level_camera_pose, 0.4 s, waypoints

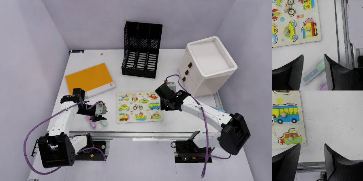R 176 852 384, 7 87 49, 100 -7 -2, 46. L -190 838 327, 82 57 4, -3 11 -99, 41. Camera 957, -2 86 51, 100 2 0
R544713346507587549600493498046 L453710332582557504497511401041

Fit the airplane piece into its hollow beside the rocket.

R545709349499582558600500501047
